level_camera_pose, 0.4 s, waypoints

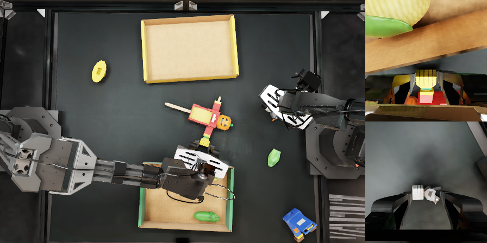R 282 831 93, 4 100 6, 78 1 -63, 51. L 66 829 -12, 12 92 36, -95 0 32, 28. Camera 847, 0 100 7, 100 0 0
R570708273504600506578501437051 L517707247512592536405500532028

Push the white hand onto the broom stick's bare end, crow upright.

R568700276505600506577500437036 L516707247512593536405500532018
